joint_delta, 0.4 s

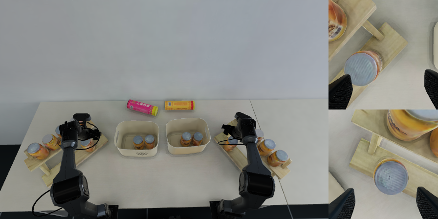R joints -11 92 -73 -5 62 22, 339 -389 195, 23 -14 -96, -54 -84 0, 73. L joints 16 93 -75 -5 59 25, 359 389 204, 29 1 -96, -1 -100 -1, 80. Camera -84 21 1085, 57 -3 -82, -4 -100 1

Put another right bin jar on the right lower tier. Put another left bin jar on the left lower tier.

R593494457466552688507 L411484494459529627503
